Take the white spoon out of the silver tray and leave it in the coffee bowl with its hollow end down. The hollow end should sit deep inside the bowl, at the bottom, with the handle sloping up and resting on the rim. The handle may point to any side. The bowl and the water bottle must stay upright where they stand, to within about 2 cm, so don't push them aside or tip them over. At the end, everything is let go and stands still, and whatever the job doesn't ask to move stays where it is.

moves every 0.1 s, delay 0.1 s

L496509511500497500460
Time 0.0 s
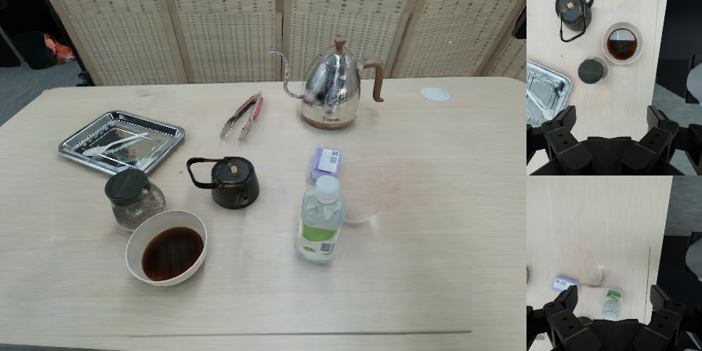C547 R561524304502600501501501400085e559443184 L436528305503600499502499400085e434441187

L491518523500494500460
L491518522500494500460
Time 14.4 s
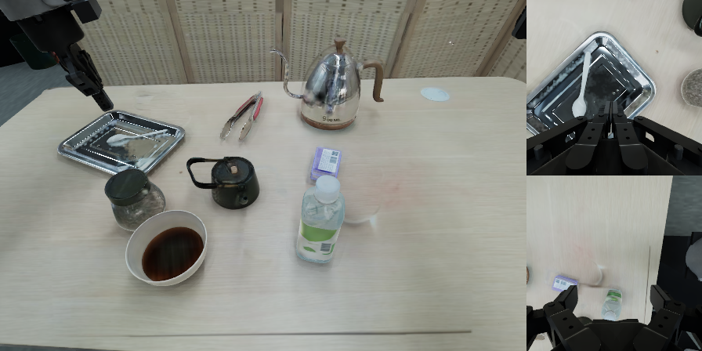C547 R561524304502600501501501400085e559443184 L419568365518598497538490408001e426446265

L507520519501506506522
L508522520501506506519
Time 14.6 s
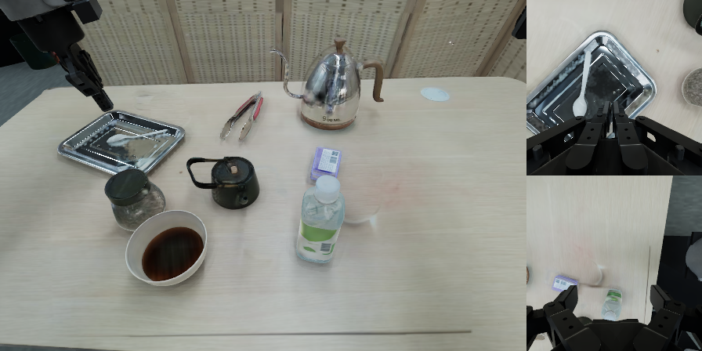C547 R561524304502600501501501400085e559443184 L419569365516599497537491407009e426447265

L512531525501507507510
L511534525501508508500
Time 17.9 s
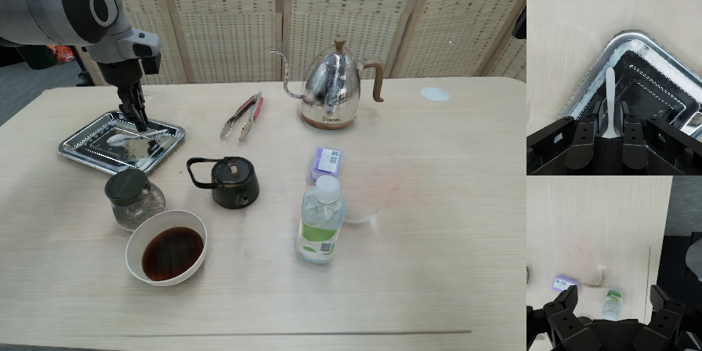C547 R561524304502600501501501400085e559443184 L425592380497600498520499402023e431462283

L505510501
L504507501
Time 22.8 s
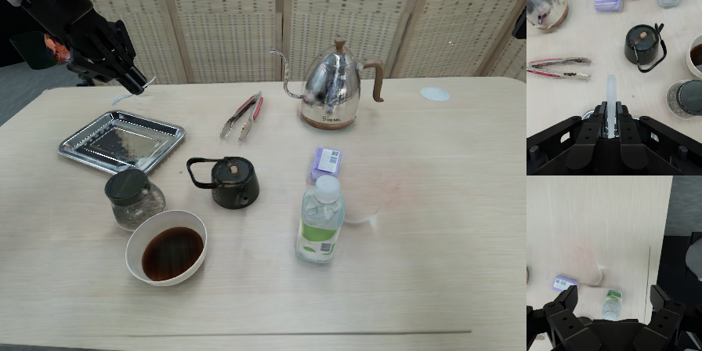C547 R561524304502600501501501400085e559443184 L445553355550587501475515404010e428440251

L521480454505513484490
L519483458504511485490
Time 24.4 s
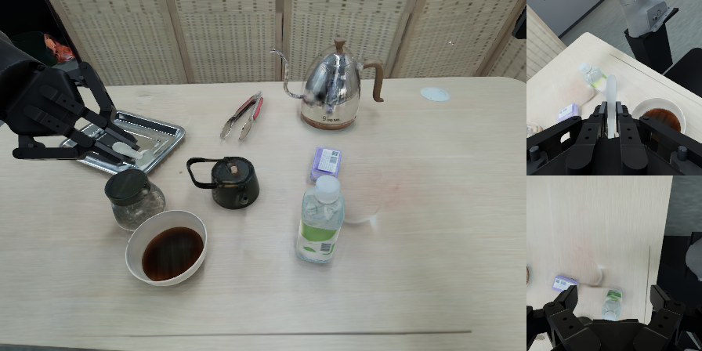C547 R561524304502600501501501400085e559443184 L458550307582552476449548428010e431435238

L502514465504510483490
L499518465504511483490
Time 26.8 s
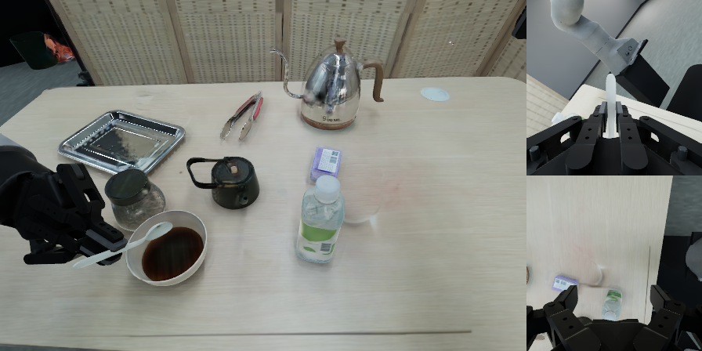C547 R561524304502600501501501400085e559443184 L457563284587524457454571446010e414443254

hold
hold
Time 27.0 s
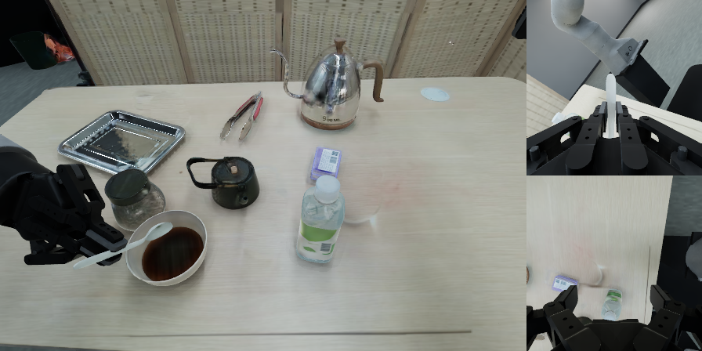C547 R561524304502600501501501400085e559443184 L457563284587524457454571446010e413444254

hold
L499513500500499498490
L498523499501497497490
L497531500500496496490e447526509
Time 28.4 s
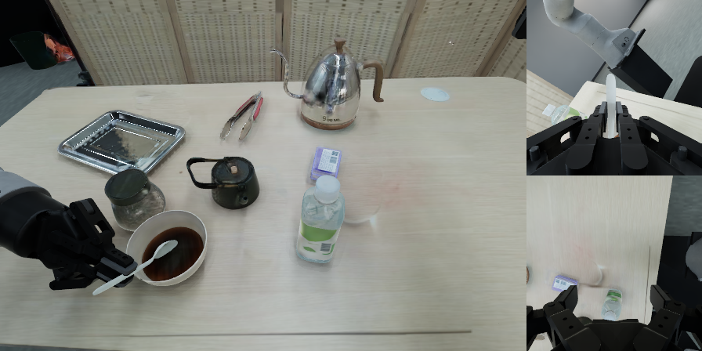C547 R561524304502600501501501400085e559443184 L455577283590520462461576448010e389457255

L502508502496498500490
L502506501496498501490e485511496
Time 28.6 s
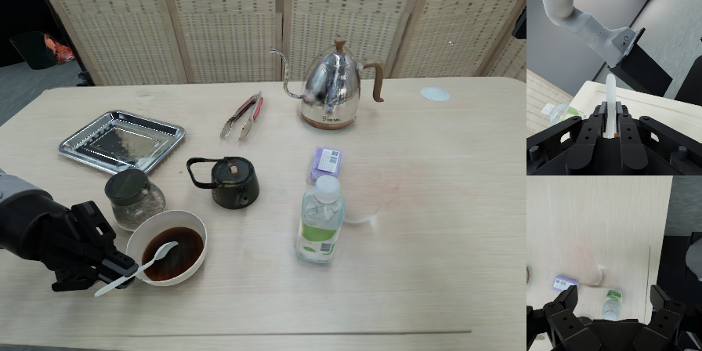C547 R561524304502600501501501400085e559443184 L455578283591519462462576447010e385459254

L502504501496499502490e491507497
L502503501496499502490
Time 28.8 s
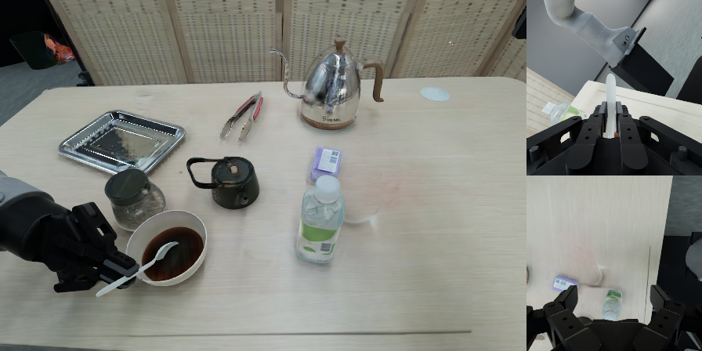C547 R561524304502600501501501400085e559443184 L455579283591518463463576447010e383461254

L502503500496499502490
L502503499497499502490
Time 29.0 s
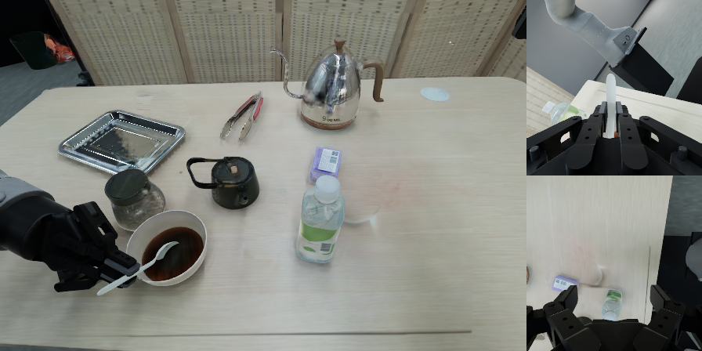C547 R561524304502600501501501400085e559443184 L455579283591518463463575446010e382461253

L501502499
hold
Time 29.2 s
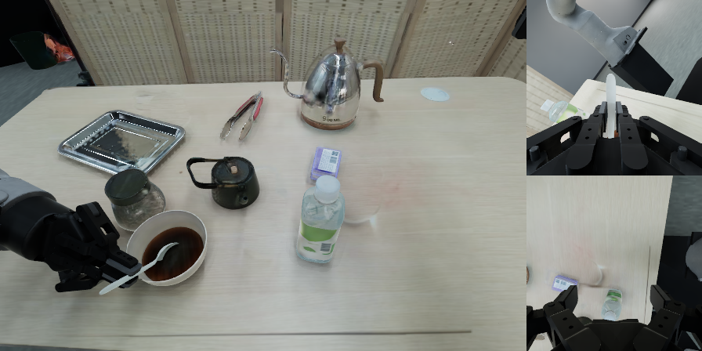C547 R561524304502600501501501400085e559443184 L456579283591519463462574445010e382461253

hold
hold
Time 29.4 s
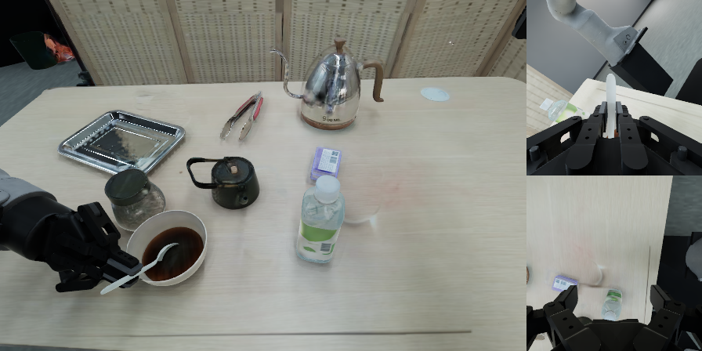C547 R561524304502600501501501400085e559443184 L456580284591519463462574444010e382462253

hold
hold
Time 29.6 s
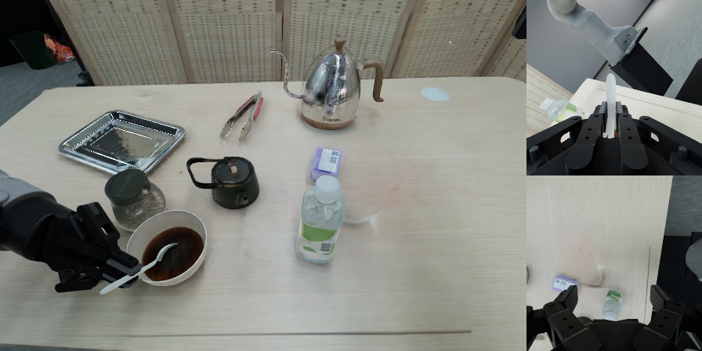C547 R561524304502600501501501400085e559443184 L456580283591519463462574444010e382462253

hold
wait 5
L500500500501500500532
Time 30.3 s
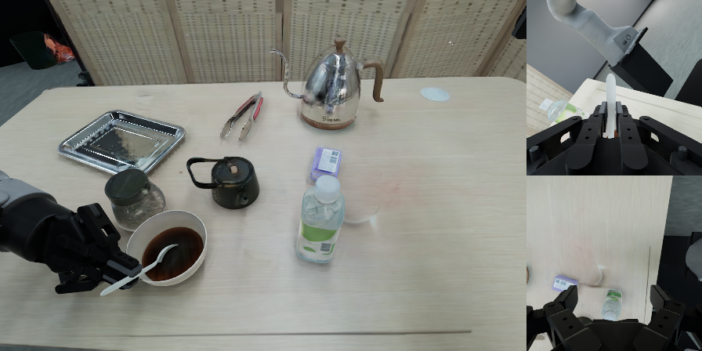C547 R561524304502600501501501400085e559443184 L456580283591519463462574444010e382462253

L500500500501500500532
L500500500501501500531
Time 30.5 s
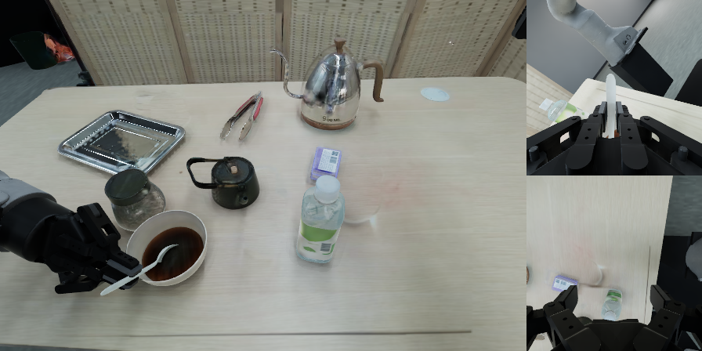C547 R561524304502600501501501400085e559443184 L456580283591519463462574444021e382462253

L500500500500501500522
L500500500500500500513
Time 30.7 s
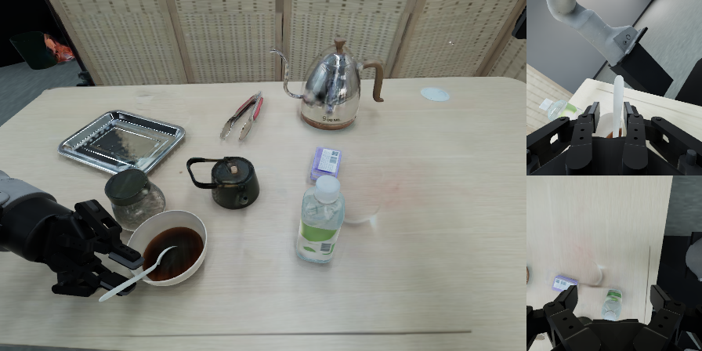C547 R561524304502600501501501400085e559443184 L456580283591519463462574444034e382462253

hold
hold
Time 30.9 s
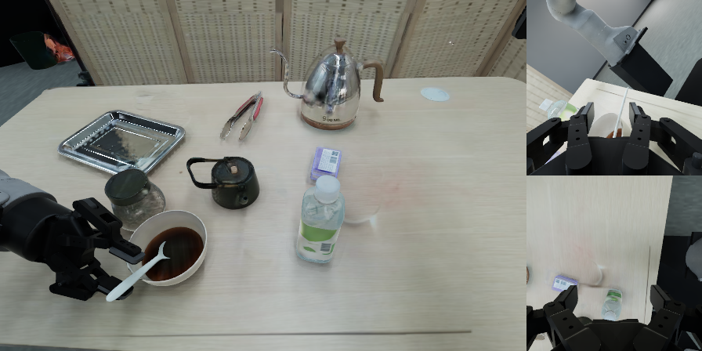C547 R561524304502600501501501400085e559443184 L456580283591519463462574444043e382462253

hold
hold
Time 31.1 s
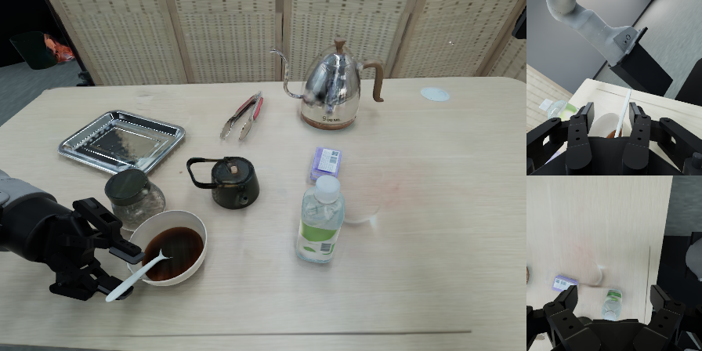C547 R561524304502600501501501400085e559443184 L456580283591519463462574444043e382462253

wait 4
L486496505
L473492511
L473492511e487505485
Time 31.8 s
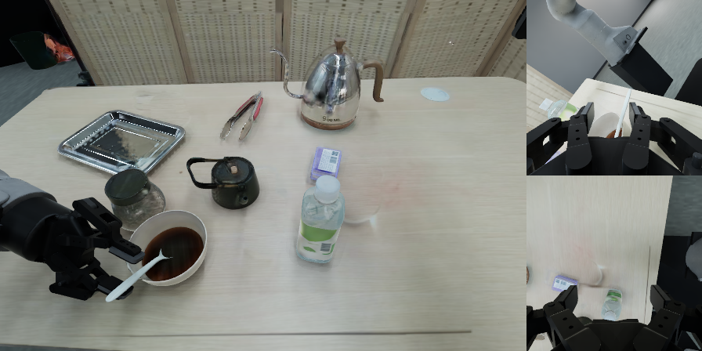C547 R561524304502600501501501400085e559443184 L455580284591519463462574444043e382462253

L465479512e488500478
L461467514
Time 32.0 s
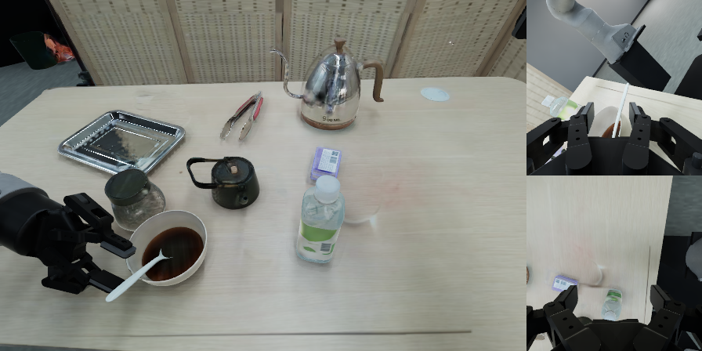C547 R561524304502600501501501400085e559443184 L451579285591521464461574445043e381461251

L465452513498501498500
L469443512
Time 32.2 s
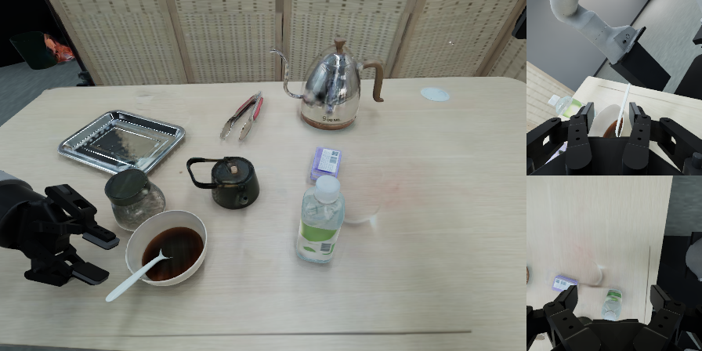C547 R561524304502600501501501400085e559443184 L446575287591520465463575445043e380461248

L480455506498503500500e513480480
L490470502498502501500e510485486
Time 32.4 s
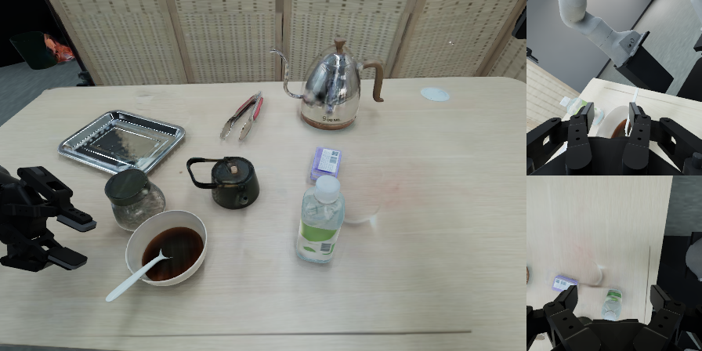C547 R561524304502600501501501400085e559443184 L441567290591519464463575446043e382457244

L497483500
L500490498
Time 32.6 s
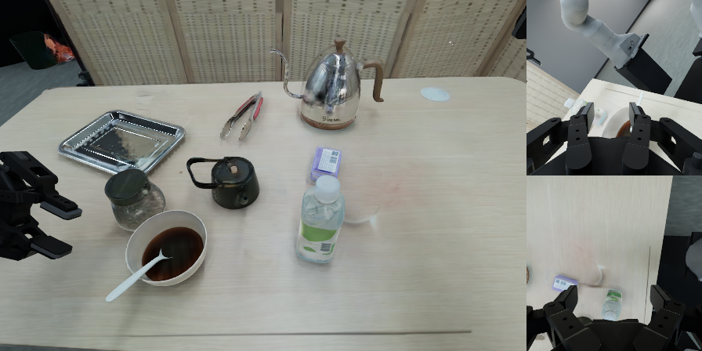C547 R561524304502600501501501400085e559443184 L440565290591520464462575446043e383456242

L501492497497501499500
L501492497497501499500
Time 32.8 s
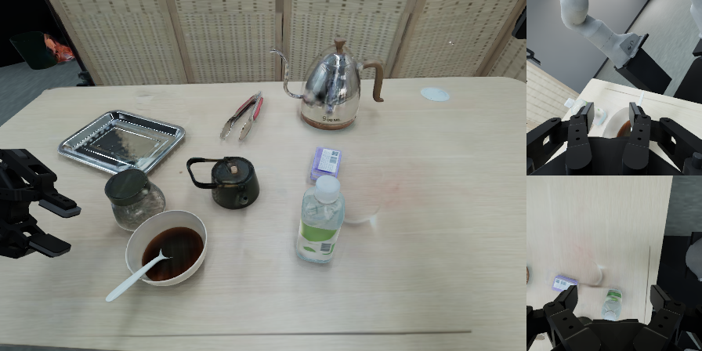C547 R561524304502600501501501400085e559443184 L440564290591521464462575446043e383455242

L500493498
L499496499
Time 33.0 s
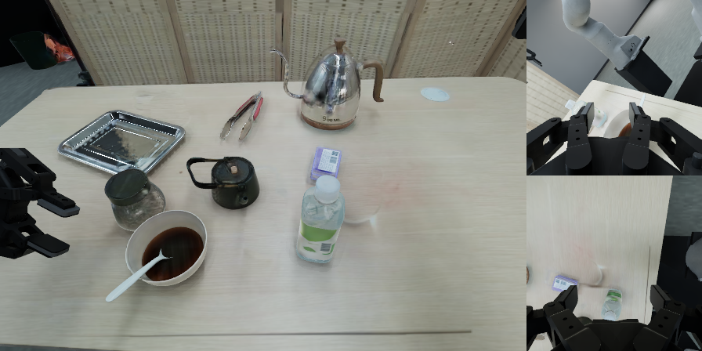C547 R561524304502600501501501400085e559443184 L440563290591519463462574445043e383455242

L499498500
hold
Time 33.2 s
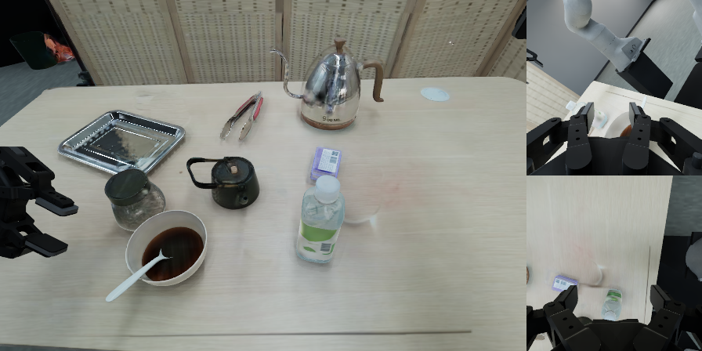C547 R561524304502600501501501400085e559443184 L440563290591519463462574444043e383455242

hold
hold
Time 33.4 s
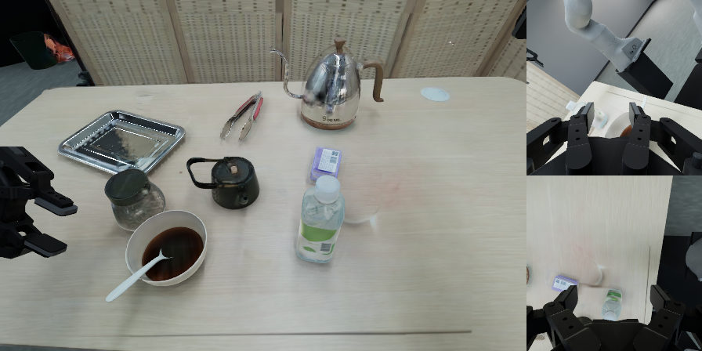C547 R561524304502600501501501400085e559443184 L440563290591519463462574444043e383455242

hold
hold
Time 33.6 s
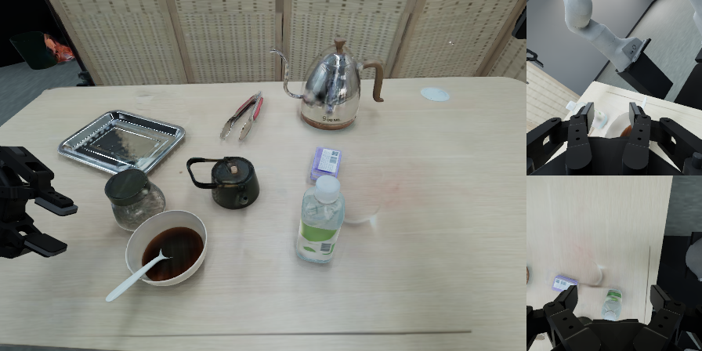C547 R561524304502600501501501400085e559443184 L440563290591519463462574444043e383455242

hold
hold
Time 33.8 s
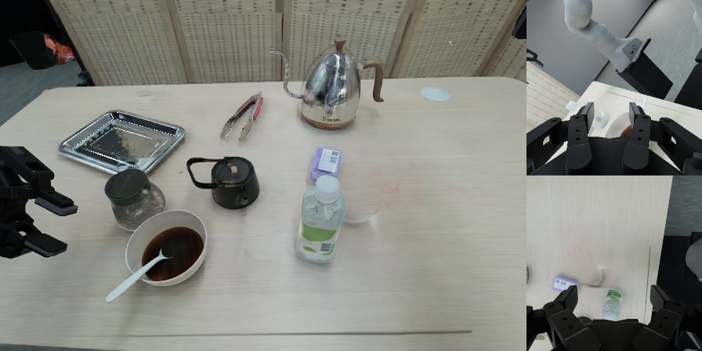C547 R561524304502600501501501400085e559443184 L440563290591519463462574444043e383455242

hold
hold
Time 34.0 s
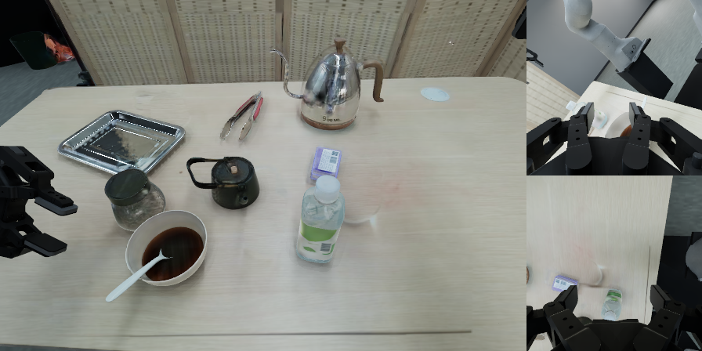C547 R561524304502600501501501400085e559443184 L440563290591519463462574444043e383455242

hold
hold
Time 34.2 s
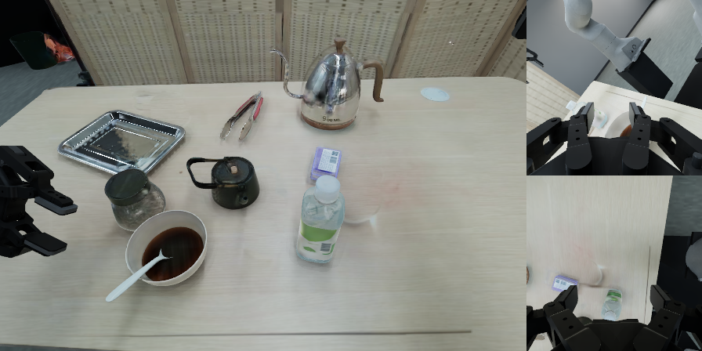C547 R561524304502600501501501400085e559443184 L440563290591519463462574444043e383455242

hold
hold
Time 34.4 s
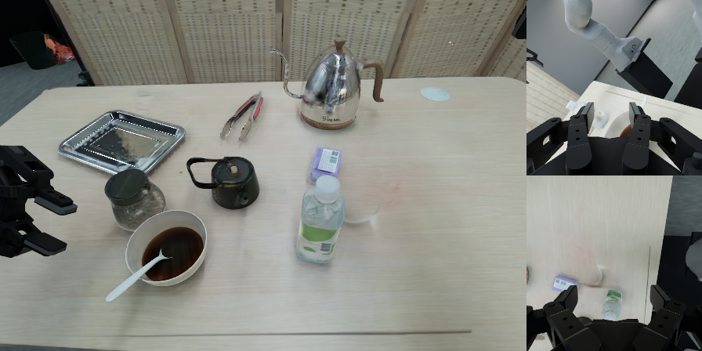C547 R561524304502600501501501400085e559443184 L440563290591519463462574444043e383455242

done
